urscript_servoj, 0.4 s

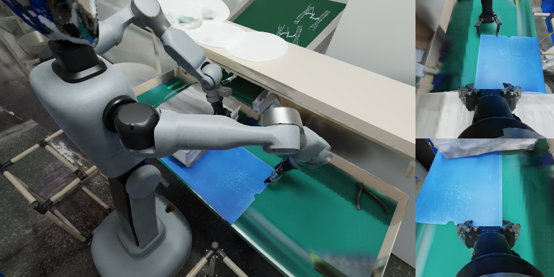R joints -159 -46 63 49 53 27 -58, 471 -423 5, -10 39 -91, 99 7 -8, 102. L joints 143 87 -76 -82 -95 30 19, 459 -135 115, 3 -34 -94, -100 -8 0, 102. Camera -159 -593 912, 49 45 -75, 69 -72 1
servoj([-2.7692, -0.7952, 1.1010, 0.8503, 0.9287, 0.4761, -1.0204]) # right
rq_move(0) # right
servoj([2.4917, 1.5106, -1.3235, -1.4232, -1.6586, 0.5235, 0.3249]) # left
rq_move(0) # left

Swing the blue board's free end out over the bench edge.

servoj([-2.7491, -0.7825, 1.0444, 0.9047, 0.9275, 0.4726, -0.9981]) # right
